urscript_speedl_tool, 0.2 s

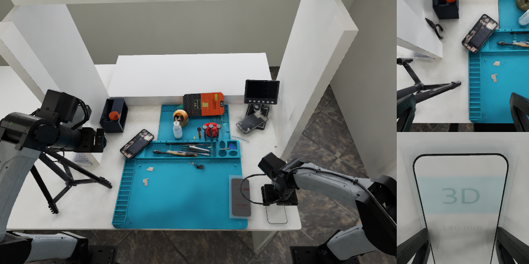R 255 890 300, 1 100 -3, 100 -1 -1, 68. L -352 612 393, -2 90 44, 100 3 -1, 98. Camera 907, -2 82 57, 100 3 0

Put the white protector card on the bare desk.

speedl(in_tool([-0.001, 0.000, 0.003, 0.00, 0.00, 0.00]), a=5) # right
rq_move(91) # right
speedl(in_tool([0.000, 0.000, 0.000, 0.00, 0.00, 0.00]), a=5) # left
rq_move(0) # left
